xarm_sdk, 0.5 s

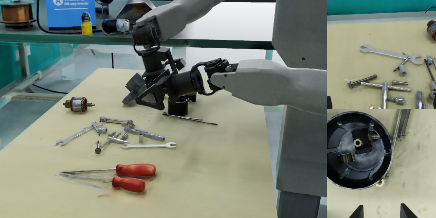R 476 -5 75, -27 -4 -96, -10 99 -1, 32. L 450 239 167, 94 -3 -35, -2 -100 2, 89. Camera 134 1175 536, 25 -89 -39, -96 -27 0
right.set_servo_cartesian([475.6, -4.5, 74.7, -179.4, -15.6, -174.2])
right.set_gripper_position(306)
left.set_servo_cartesian([450.1, 239.1, 166.9, 176.3, -69.5, 2.0])
left.set_gripper_position(843)

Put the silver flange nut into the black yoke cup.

right.set_servo_cartesian([480.7, 3.0, 54.5, -179.8, -18.2, -172.0])
right.set_gripper_position(321)
